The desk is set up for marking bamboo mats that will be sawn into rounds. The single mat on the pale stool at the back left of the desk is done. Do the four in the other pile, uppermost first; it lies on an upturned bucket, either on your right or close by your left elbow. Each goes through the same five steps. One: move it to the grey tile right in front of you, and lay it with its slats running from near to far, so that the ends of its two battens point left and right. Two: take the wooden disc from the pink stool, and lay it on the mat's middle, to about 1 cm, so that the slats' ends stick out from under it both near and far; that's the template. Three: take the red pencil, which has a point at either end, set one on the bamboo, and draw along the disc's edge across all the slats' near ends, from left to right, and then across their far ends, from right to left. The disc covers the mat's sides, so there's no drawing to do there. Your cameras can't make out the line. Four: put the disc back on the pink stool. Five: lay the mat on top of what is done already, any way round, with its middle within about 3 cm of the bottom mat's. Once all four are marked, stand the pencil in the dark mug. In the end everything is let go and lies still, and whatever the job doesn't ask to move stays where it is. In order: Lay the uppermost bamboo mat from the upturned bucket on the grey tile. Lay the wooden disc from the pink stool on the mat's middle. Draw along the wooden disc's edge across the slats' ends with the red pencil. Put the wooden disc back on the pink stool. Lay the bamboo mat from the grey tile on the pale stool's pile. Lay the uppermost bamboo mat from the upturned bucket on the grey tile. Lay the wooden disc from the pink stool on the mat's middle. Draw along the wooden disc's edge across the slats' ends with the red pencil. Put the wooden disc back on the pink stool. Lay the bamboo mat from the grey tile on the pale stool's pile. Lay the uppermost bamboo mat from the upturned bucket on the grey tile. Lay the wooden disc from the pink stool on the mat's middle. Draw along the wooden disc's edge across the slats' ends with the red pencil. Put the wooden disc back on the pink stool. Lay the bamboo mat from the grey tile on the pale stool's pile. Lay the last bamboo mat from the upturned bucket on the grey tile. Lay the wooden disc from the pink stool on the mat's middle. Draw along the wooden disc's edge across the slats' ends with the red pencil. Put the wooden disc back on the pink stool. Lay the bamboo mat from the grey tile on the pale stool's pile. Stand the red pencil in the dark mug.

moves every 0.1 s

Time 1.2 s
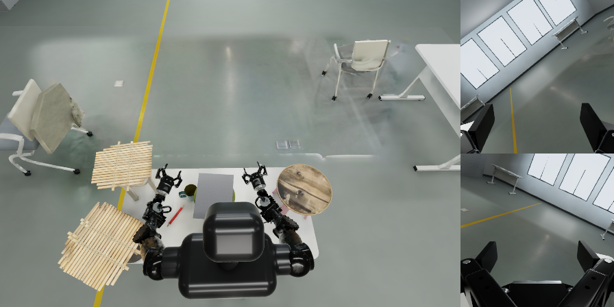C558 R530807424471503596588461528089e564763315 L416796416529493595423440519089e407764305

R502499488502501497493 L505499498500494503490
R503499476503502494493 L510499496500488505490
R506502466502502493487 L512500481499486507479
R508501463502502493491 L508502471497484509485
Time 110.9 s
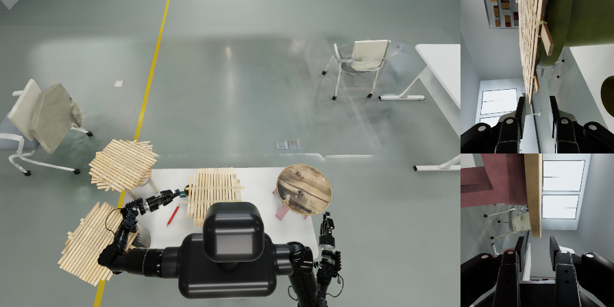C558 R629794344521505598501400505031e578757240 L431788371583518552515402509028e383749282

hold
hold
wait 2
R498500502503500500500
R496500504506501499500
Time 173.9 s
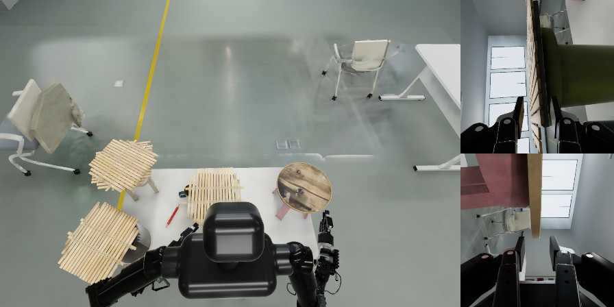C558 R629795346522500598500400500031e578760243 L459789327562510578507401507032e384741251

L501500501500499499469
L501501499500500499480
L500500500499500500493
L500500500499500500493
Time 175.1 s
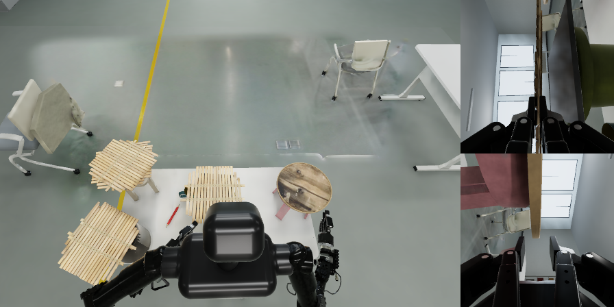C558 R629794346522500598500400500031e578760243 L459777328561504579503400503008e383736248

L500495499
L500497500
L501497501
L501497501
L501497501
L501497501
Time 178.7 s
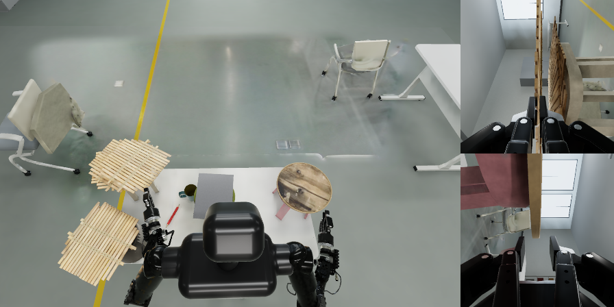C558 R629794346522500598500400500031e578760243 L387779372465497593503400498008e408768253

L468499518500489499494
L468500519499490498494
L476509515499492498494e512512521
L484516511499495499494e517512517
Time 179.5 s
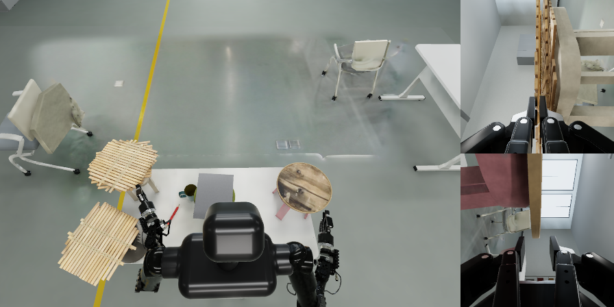C558 R629794346522500598500400500031e578760243 L373785379450498586502400499008e413774264

L501507501499500499516
L501502501499500500513
L501502501
L501502501
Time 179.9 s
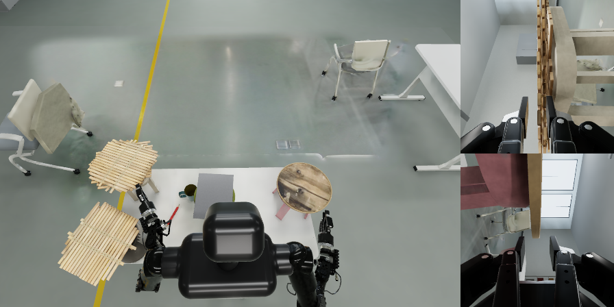C558 R629794346522500598500400500031e578760243 L373786379449499586501400499022e413774265

L501502501
L500502500
L506502498
L510501496
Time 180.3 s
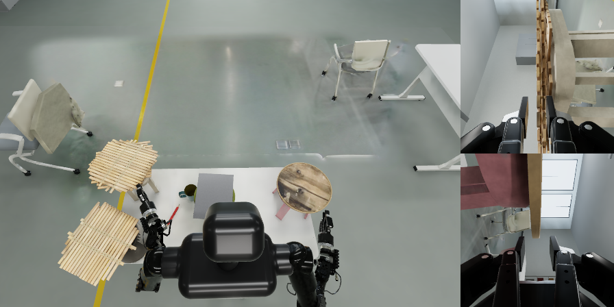C558 R629794346522500598500400500031e578760243 L374786379450499586501400500022e414774265

L510501495
L506502496
L505502497
L506500497
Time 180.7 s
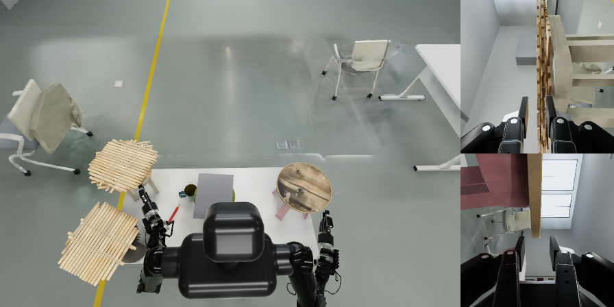C558 R629794346522500598500400500031e578760243 L377786378450499586501400500022e415774263

L507499496
L507500496
L505501496
L503501498
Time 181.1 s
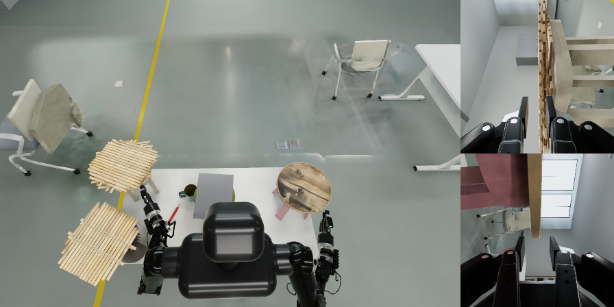C558 R629794346522500598500400500031e578760243 L379786377450499586501400500022e416774262

L501501498
hold
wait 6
L503499489501499499500
L506498478501498498500
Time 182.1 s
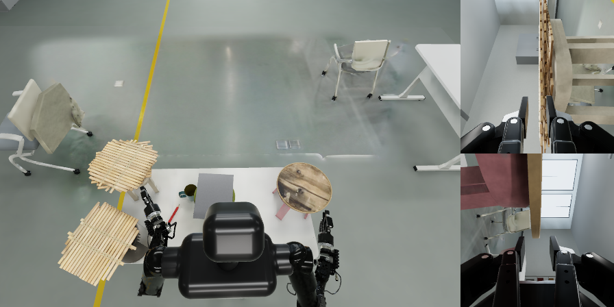C558 R629794346522500598500400500031e578760243 L380785374449499586500400499022e417774259

L508499469500497498500
L508498465500497498500
L509498463500497498500
L509498463499497498500
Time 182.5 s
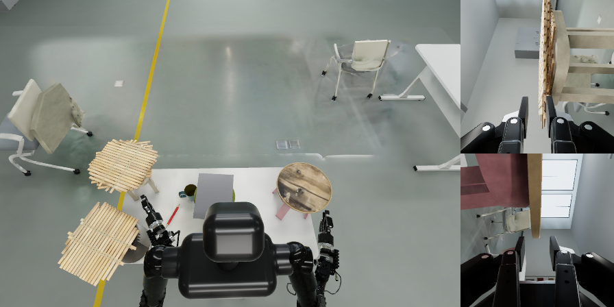C558 R629794346522500598500400500031e578760243 L384784361446500584498400498022e422771248

L508499464499497498506
L507498463499497498506
L506499463498497498500
L504498462498496498500
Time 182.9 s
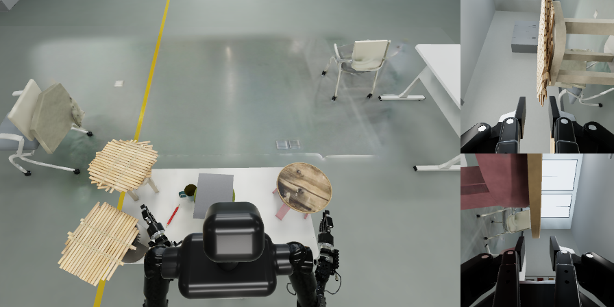C558 R629794346522500598500400500031e578760243 L388782347442502582495400499028e427764236

L502499462497496499500
L500500462497496499500
L497501462496496499500
L496502462496497498500
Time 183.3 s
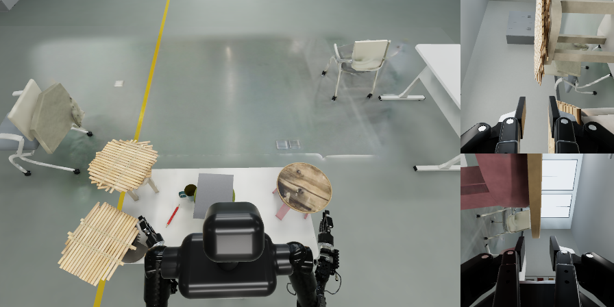C558 R629794346522500598500400500031e578760243 L388782332438507578493400503028e432755226

L494503463496497498500
L492504463495496499500
L491503463495496499500
L490503463495496499500
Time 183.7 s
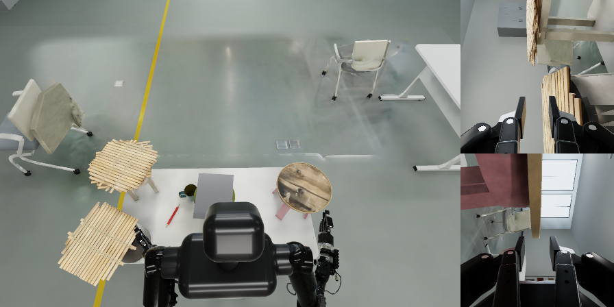C558 R629794346522500598500400500031e578760243 L385783320435512575490401507028e435745220

L488503463494496498500
L487503464494497498500
L487504467496498499500
L487508469497499499500
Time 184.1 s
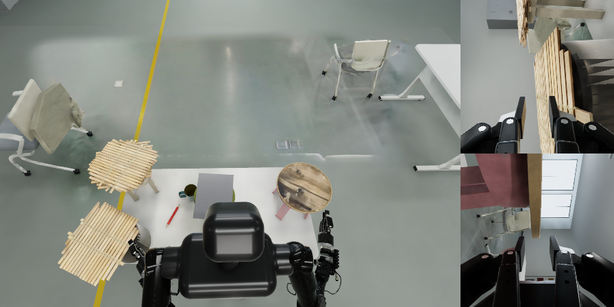C558 R629794346522500598500400500031e578760243 L380785304432519571487402513028e437734215

L487510471497500499500e493481495
L488509474e493484496
L493505483498501499500
L495508488
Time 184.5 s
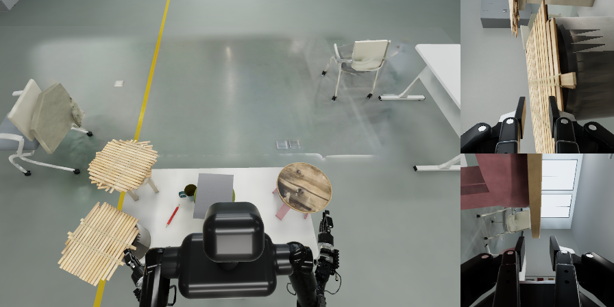C558 R629794346522500598500400500031e578760243 L377788296433522571485402516028e436729214

L495510491500500501500
L495511492
L497507496
L498506498e506508502
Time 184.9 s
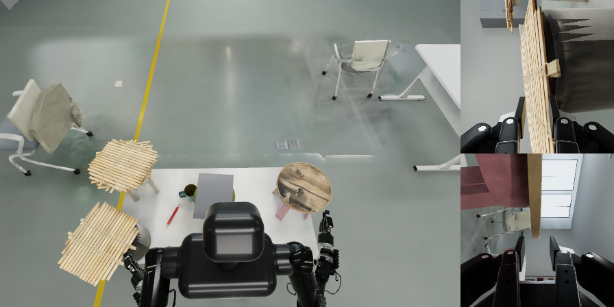C558 R629794346522500598500400500031e578760243 L376792293433521571486402516028e435730214

L498506500e507509502
L499508500
L499507501
L500507501
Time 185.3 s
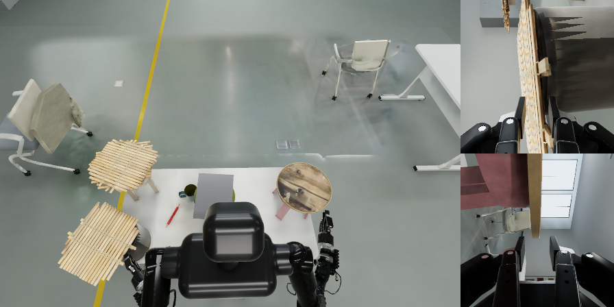C558 R629794346522500598500400500031e578760243 L375794292433521571486402516028e437733215

L500505501
L500502501
hold
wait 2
L495499504504500502500
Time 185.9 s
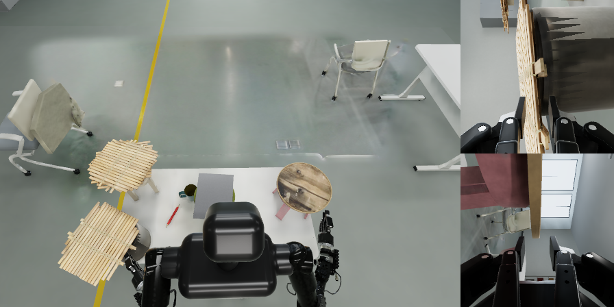C558 R629794346522500598500400500031e578760243 L375796292433521571486402516028e437734215

L489499506506500504500
L487500507504500504500
L489500505503500503500
L494499503501500501473
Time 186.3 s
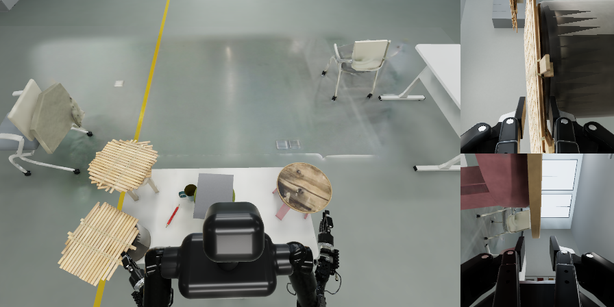C558 R629794346522500598500400500031e578760243 L371795294432514572491401510028e438740217

L498500501500500500473
L499499501500500500484
L499500500500500500493
L499500499500500500493
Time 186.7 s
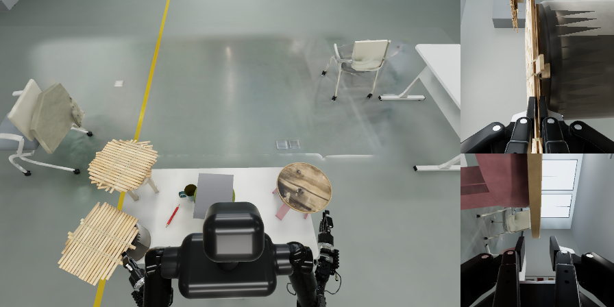C558 R629794346522500598500400500031e578760243 L371795295432514572491401510008e438740217

L499500499500500500493
L502496508501496502493
L505492516502493503493
L509490524504492502493e505516508
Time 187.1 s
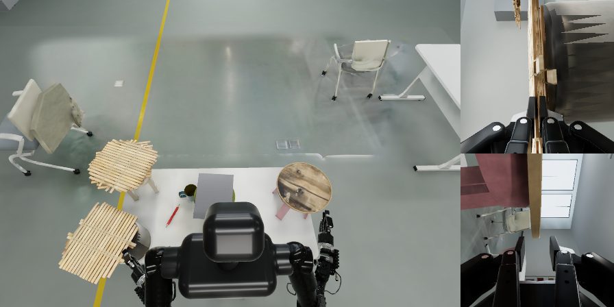C558 R629794346522500598500400500031e578760243 L371794297428512569493401509008e440742218

L508489524504491502493e502518509
L507487526504491502494
L508487526504492503494
L506480523505495503494
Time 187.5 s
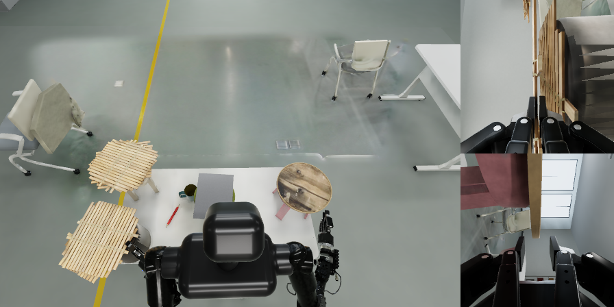C558 R629794346522500598500400500031e578760243 L374789307419506558496400505007e441750223

L504474520505498504494
L502473515504500504494
L502474513503502503494
L501483508502502502494
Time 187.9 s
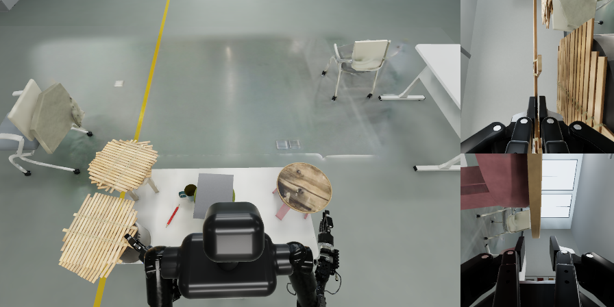C558 R629794346522500598500400500031e578760243 L375780312419501558500400501007e440752224

L500493503e504500500
Le505500500
hold
hold
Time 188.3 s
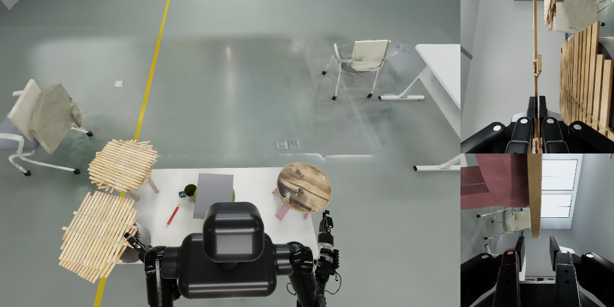C558 R629794346522500598500400500031e578760243 L375779313419500559500400500007e440752224

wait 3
L506498509501506501494
L512496518501513502494
L516498525501518502494
L518500527501519502494
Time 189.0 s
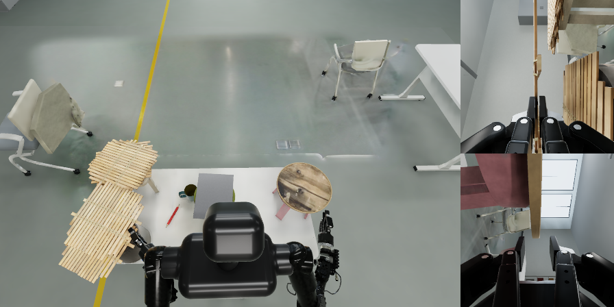C558 R629794346522500598500400500031e578760243 L380778320431497573502400498007e435751223

L521501528500520502494
L522501528500521502494
L523503527500521501494
L525503526500520501494e478502506
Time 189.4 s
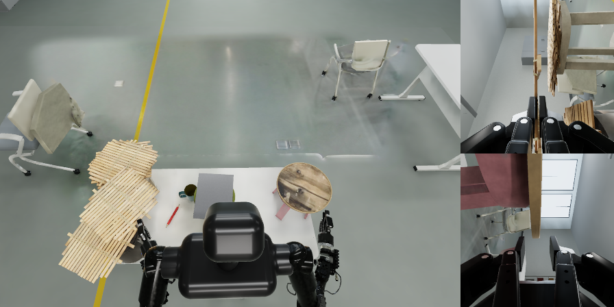C558 R629794346522500598500400500031e578760243 L387778330452496587503400497007e426750223

L527502525500520501494e481503507
L527501524501520501494
L529501521501520501494
L531500519500520501494
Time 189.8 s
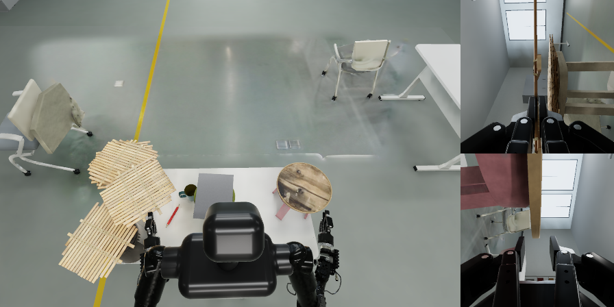C558 R629794346522500598500400500031e578760243 L401779341482495598503400495007e417750226

L531500516500520501494e487503508
L531500513500520501494e490504508
L529500510500519501494
L529500509500519500494
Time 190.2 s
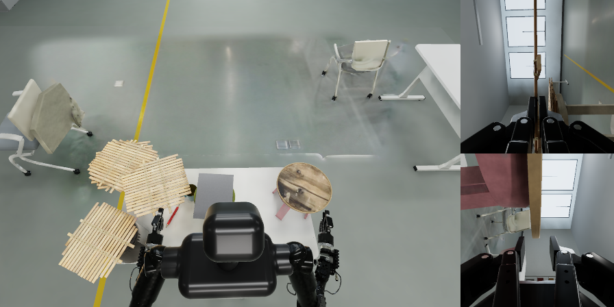C558 R629794346522500598500400500031e578760243 L414779345510495599502400495007e411750229

L529499507500520500494
L528498506500520500494e486503512
L527498505500520501494e488505513
L525498505500519501494
